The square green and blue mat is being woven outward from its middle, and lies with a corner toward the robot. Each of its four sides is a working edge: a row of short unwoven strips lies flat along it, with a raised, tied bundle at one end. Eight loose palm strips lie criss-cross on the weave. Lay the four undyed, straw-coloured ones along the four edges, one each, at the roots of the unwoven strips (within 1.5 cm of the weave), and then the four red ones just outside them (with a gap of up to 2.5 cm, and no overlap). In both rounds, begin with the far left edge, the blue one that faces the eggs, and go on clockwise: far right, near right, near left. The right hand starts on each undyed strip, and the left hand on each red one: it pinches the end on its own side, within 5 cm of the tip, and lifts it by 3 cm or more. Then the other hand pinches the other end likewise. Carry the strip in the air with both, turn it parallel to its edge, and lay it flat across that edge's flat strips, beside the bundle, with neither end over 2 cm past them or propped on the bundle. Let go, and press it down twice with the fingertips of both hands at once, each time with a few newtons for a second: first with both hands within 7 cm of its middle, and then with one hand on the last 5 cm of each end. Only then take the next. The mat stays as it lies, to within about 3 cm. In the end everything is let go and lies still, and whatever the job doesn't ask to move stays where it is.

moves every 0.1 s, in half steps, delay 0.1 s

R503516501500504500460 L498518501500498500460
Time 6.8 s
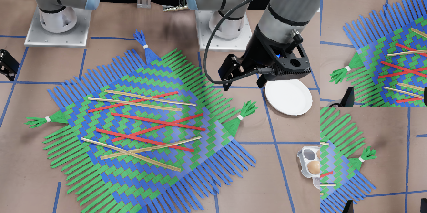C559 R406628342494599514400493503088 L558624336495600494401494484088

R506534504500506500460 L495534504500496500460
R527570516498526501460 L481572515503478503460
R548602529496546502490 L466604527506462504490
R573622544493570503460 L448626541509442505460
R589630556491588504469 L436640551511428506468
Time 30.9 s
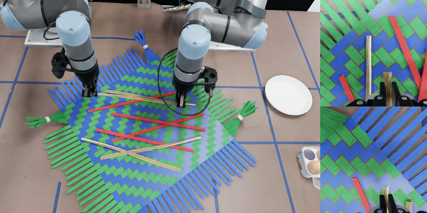C559 R453688369500600500508500600008 L528687363500600500492500400011

R554500407500478500492 L556502463500478500490
R568500385500472500492 L569502453500474500490
R580502367500468500492 L577502447500468500490
R588502356500466500492 L583502442500466500490
R595504351500464500492 L585502441502464499490
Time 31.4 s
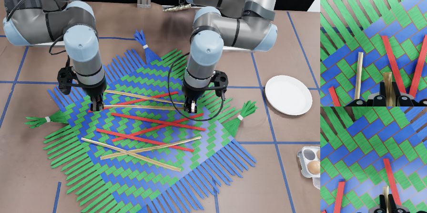C559 R461687355500600500496500600008 L537687357500600500503500400011

R597504348500464500492 L586502439502464499490
R602504348500462500492 L584502439502464499490
R604504347500462500492 L584504438500464500490
R605504349500462500492 L582504438500464500490
R607504350500464500492 L579504437500464500490
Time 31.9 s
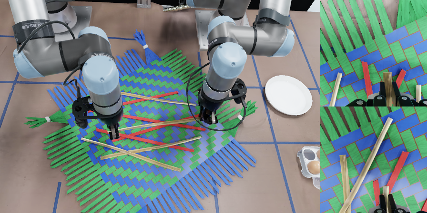C559 R475688332500600500477500597008 L549687348500600500522500402011

R608506352502464499493 L577506438500464500490
R609508353502464499493 L575506437501464502490
R611512354502464499493 L573512438501464502490
R611516354500464500493 L570516437501464502490
R611524359500464500493 L568524436501464502490
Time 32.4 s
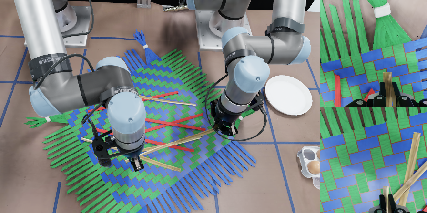C559 R491688309500600500459500591008 L561688338500600500540500408011

R610532361500464500493 L564530438500464500490
R599540380500468500492 L556538444500468500490
R587548396500472500493 L548546452500472500490
R565550426502480499493 L536546464500480500490
R546548452502486499493 L525546473500486500490
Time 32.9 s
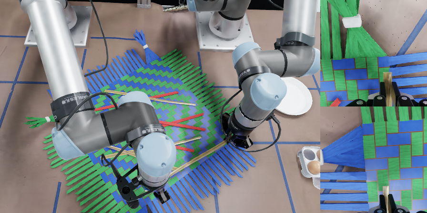C559 R506692288500600500445500583008 L570692329500600500555500416011

R530538473502492499493 L515534484500492500490
R518526487 L508524490
R511518495 L504514494
R506510499 L501508497
R505508502 L501506497
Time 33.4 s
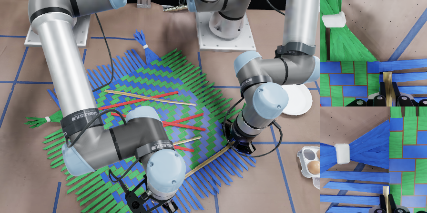C559 R510697283500600500441500581008 L572697327501600500559500419011

R503506503 L499504498
R503506503
R503504503
R503502503
R503500503
